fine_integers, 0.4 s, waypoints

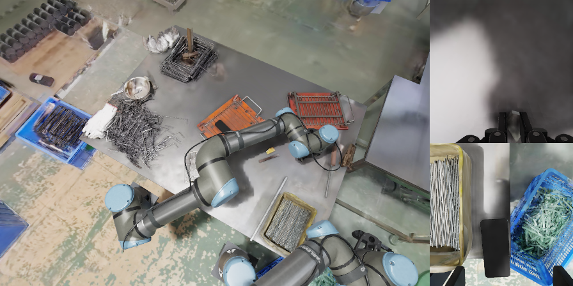R 237 -569 206, 0 0 -100, 0 -100 0, 88. L 630 -342 16, 0 0 -100, 52 -85 0, 16. Camera 88 -125 1150, 32 18 -93, 50 -86 0
23695,-56918,20593,-31378,-38,-6,8760,63016,-34154,1575,30225,8533,-39,1628

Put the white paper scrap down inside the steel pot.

23694,-56917,20583,-31380,-40,-12,8760,62992,-34131,1750,30225,8532,-37,2
